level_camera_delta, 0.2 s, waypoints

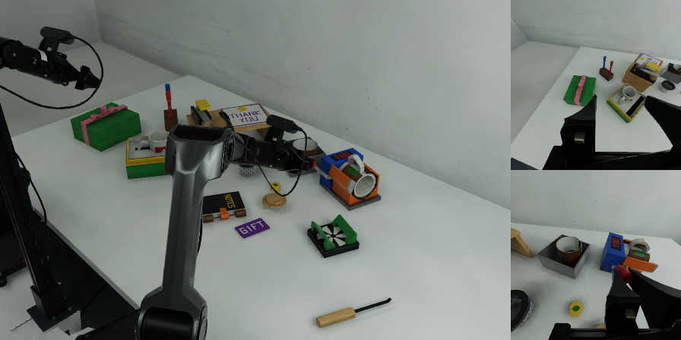R 116 636 1020, 74 46 48, 61 -18 -77, 19. L -422 477 1151, 41 57 71, 86 1 -51, 82. Camera 738, 0 54 84, 100 1 0

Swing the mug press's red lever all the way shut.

R507501485500505500481 L500500500500500500501
